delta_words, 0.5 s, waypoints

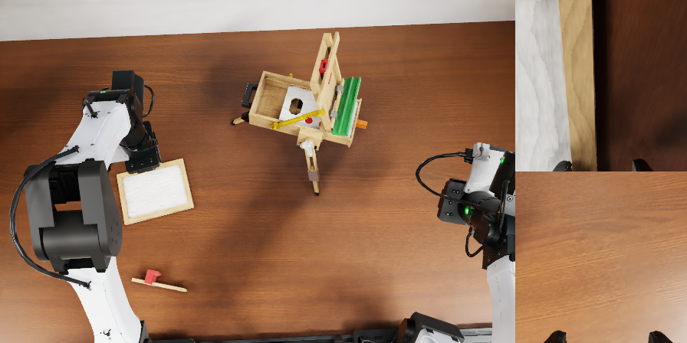R 356 722 244, 11 83 55, 98 0 -19, 34. L -239 872 366, 1 100 1, -28 -1 96, 25. Camera 896, 0 93 37, 100 0 0

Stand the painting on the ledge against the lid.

R right 0 tipaway 0 close 1 L down 8 near 8 tipnear 1 cw 1 close 1
